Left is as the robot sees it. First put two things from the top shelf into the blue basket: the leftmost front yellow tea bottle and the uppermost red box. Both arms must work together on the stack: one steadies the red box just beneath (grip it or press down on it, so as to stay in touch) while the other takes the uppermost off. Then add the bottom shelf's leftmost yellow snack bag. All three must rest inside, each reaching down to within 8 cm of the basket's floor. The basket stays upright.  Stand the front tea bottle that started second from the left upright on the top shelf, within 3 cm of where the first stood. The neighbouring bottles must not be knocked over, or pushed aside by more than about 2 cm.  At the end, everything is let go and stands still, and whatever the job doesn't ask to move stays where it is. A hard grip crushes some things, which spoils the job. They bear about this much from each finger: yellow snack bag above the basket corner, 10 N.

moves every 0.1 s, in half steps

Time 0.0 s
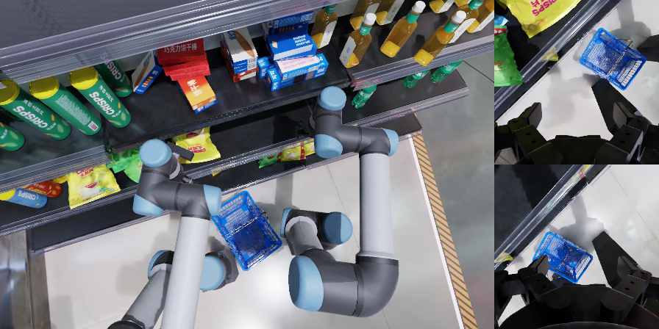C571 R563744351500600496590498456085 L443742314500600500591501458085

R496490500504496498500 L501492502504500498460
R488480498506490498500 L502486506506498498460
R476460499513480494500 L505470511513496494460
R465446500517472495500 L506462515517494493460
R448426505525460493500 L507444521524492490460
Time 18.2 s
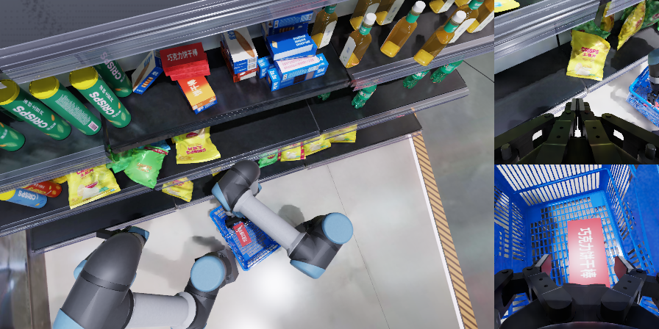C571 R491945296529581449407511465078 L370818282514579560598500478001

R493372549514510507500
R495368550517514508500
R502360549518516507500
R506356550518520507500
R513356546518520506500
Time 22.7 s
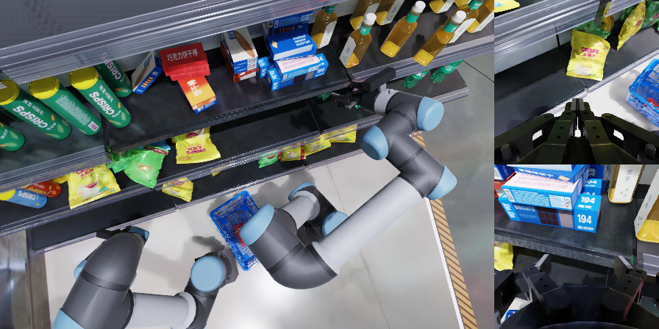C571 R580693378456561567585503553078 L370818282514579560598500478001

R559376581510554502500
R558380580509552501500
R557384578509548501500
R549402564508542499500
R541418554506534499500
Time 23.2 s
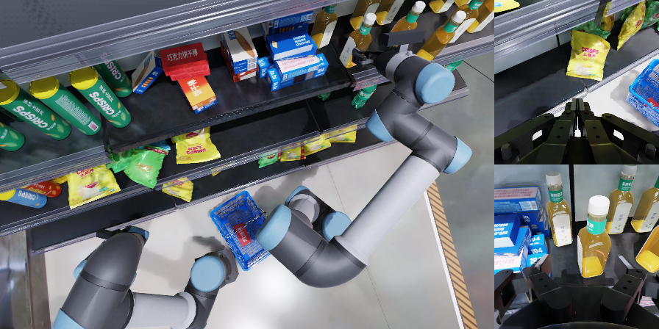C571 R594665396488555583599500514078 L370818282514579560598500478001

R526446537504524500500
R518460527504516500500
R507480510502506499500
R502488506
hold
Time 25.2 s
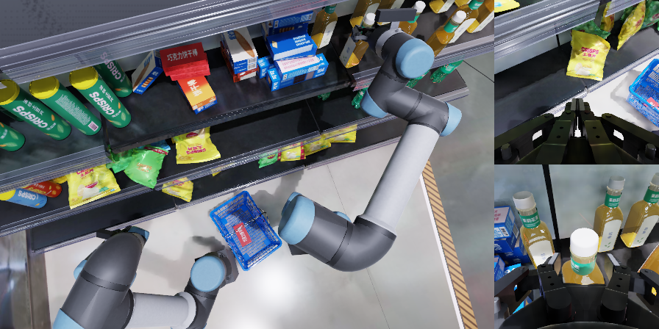C571 R595668416497553585600499504055 L370818282514579560598500478001

R500518520
R499512509
R500506500
R500506500
R500504500
hold
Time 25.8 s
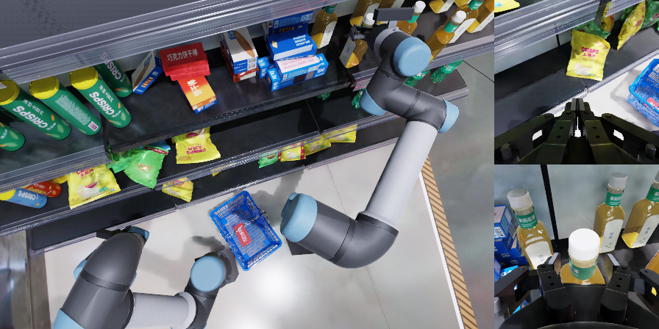C571 R595669418497553585600500504055 L370818282514579560598500478001

hold
hold
R500500500500500500460
R500500500500500500460
R500500500500500500460
R500498500500500500462
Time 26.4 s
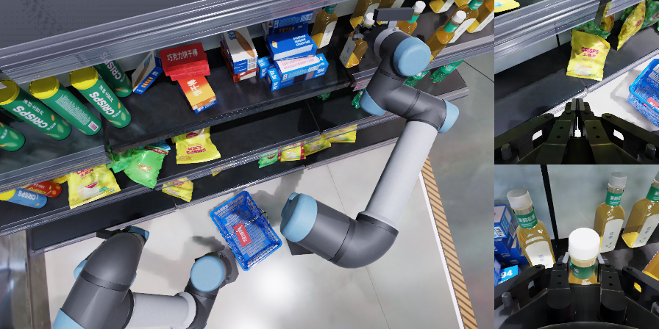C571 R595669418497553585600500504027 L370818282514579560598500478001

R500498500500500500472
R500498500500500500474
R500498500500500500475
R500498500500500500475
R500494500500500500475
R500490500
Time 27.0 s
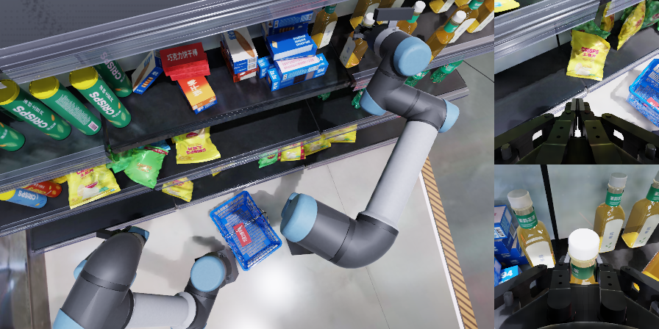C571 R595669418497553585600500504025 L370818282514579560598500478001

R501486487
R502482473
R501480467
R501480471
R499486483
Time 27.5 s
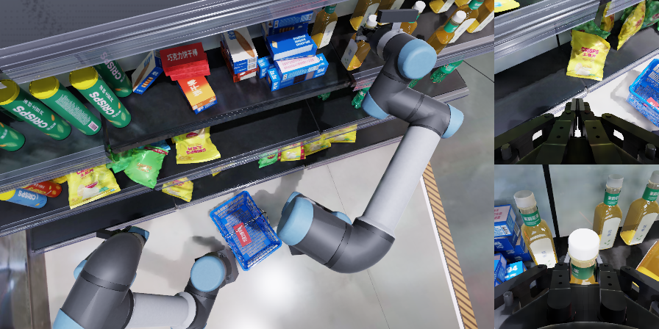C571 R596667413497554584600500504025 L370818282514579560598500478001

R501492491
R498494496
R498494496
R498492496
R499492498
R499494498
R499496498
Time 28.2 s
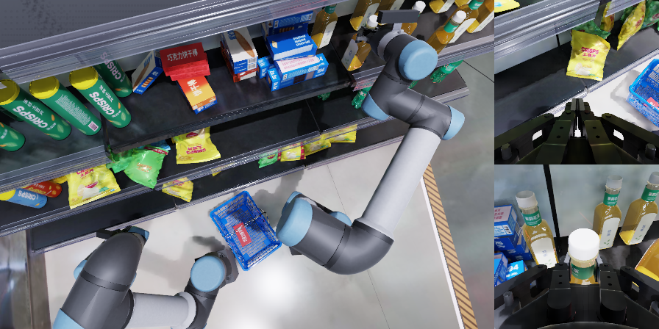C571 R595666413497553585600500504025 L370818282514579560598500478001

hold
hold
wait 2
R505490491498496501490
R508480483496492500490
R511466460490482498490
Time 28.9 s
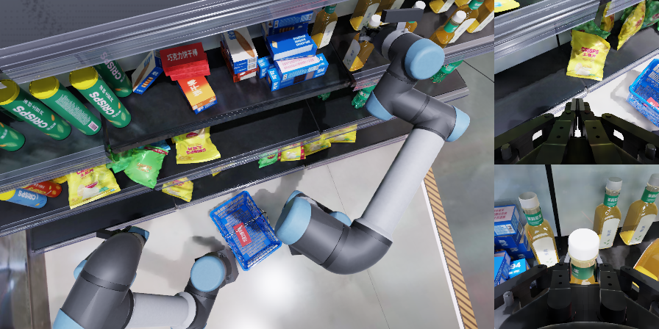C571 R596664411494555583600500507025 L370818282514579560598500478001

R511458445486476497490
R506464423483468496490
R498474418481464497490
R484500411481460495490
R476516413481458495490
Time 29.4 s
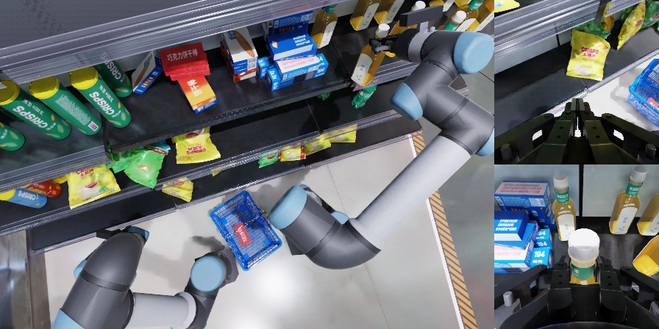C571 R597659396477565572595500530025 L370818282514579560598500478001

R466548415482456494490
R459566420484452494490
R449592426489450494490
R447606431489450496490
R443620437492450497490
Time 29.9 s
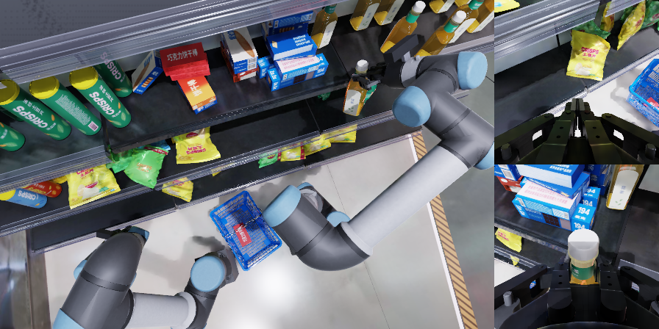C571 R586677377455574550576501565025 L370818282514579560598500478001

R443624442495450498490
R440630447497450499490
R439634450496450502490
R438636452496450502490
R436638453497448503490
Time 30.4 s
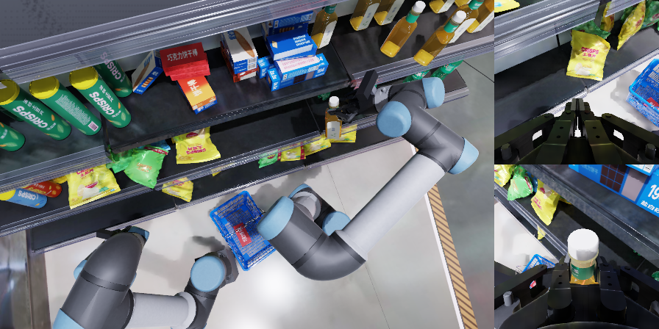C571 R573706365440575528545503589025 L370818282514579560598500478001

R437638455499450503490
R437638455497450503490
R438640457497450503490
R438640457497448503490
R439640459497448503490
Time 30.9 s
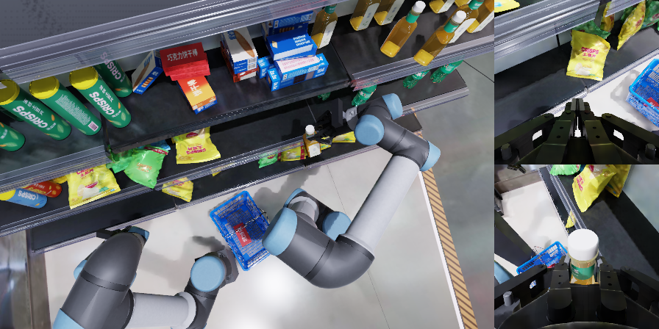C571 R559737356433574502507504600025 L370818282514579560598500478001

R441640458496448502490
R439640459496448502490
R439640459496448502490
R437638460496448502490
R440636461494448502490
